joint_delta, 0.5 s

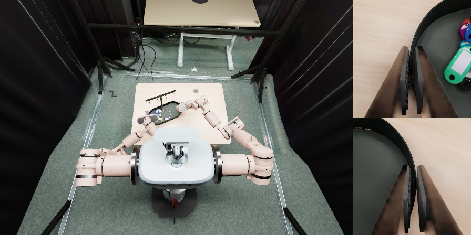R joints -49 93 52 -59 16 61 10, 614 -60 44, 51 24 -83, 43 -90 1, 5. L joints -101 -96 147 -97 26 92 -63, 506 209 47, 56 10 -83, 17 -98 0, 5. Camera -191 16 1357, 47 -2 -88, -2 -100 2

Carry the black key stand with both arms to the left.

R512537499547482475505495 L516527480461499500514495
